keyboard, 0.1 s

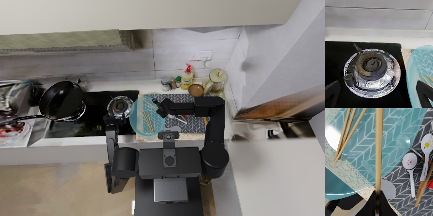R -10 1124 569, -8 99 9, 68 -1 74, 4. L -340 1099 562, -4 37 93, 100 -3 5, 99. Camera 1298, -1 88 48, 100 2 0

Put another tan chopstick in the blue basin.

R> a8 f3 s10 e3 l1 x4 L> x1
